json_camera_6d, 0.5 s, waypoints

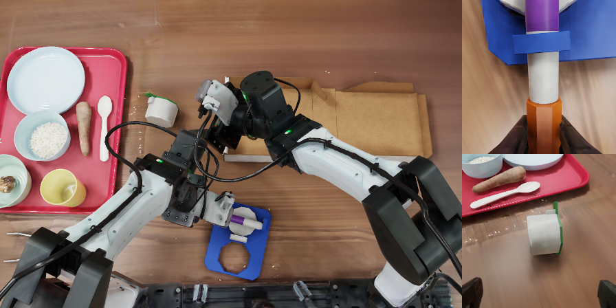R -57 -79 830, -78 -16 60, 38 -89 26, 79. L -73 115 871, 21 34 92, -29 92 -27, 19. Camera 905, -1 -29 -96
{"right": {"position": [-0.057, -0.079, 0.830], "rotation": [-0.494, -0.430, -0.756, 0.380, -0.889, 0.258], "gripper": 0.079}, "left": {"position": [-0.073, 0.115, 0.871], "rotation": [0.933, 0.211, -0.292, -0.292, 0.917, -0.273], "gripper": 0.019}}

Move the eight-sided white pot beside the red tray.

{"right": {"position": [-0.056, -0.079, 0.837], "rotation": [-0.502, -0.439, -0.745, 0.383, -0.885, 0.264], "gripper": 0.079}, "left": {"position": [-0.057, 0.116, 0.870], "rotation": [0.940, 0.189, -0.285, -0.270, 0.922, -0.278], "gripper": 0.000}}
